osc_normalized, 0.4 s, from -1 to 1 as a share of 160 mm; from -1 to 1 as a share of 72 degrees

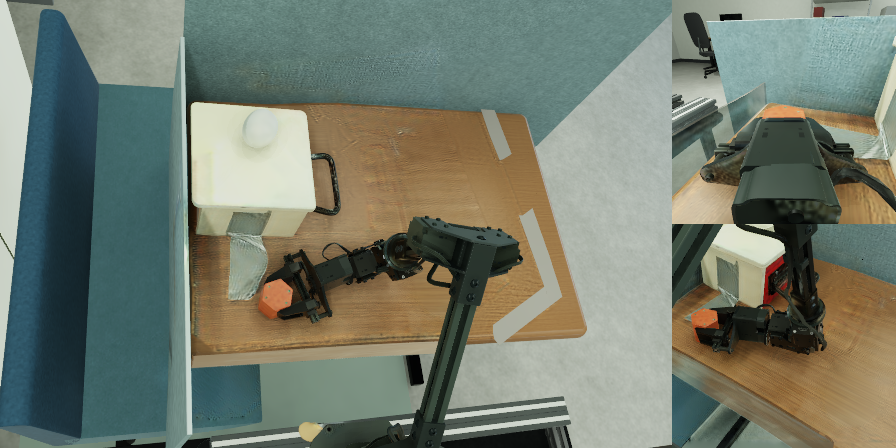R 243 103 24, -33 94 -10, 94 33 0, 39. Camera -6 251 788, 41 -27 -87, -10 -96 25

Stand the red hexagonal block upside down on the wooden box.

[-0.010, 0.007, 0.385, 0.009, 0.190, -0.180, 1.00]
